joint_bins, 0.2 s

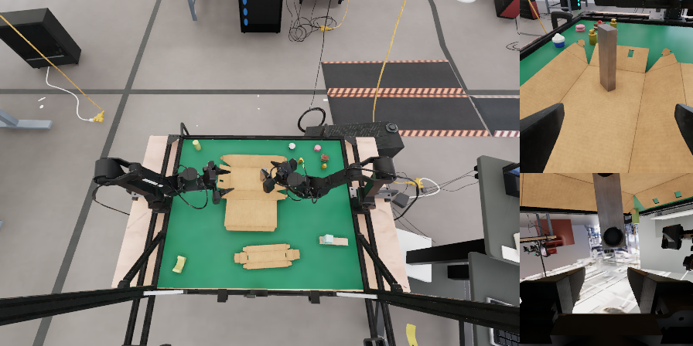R joints -2 101 40 43 40 19, 131 -33 138, 68 70 -23, -69 71 12, 55. L joints 15 79 7 54 -1 1, 82 138 97, 24 -93 -29, -97 -25 0, 79. Camera -302 -5 1027, 41 1 -91, 1 -100 -1

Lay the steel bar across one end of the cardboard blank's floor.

130 133 165 52 129 142 173 128 128 128 128 128 128 255
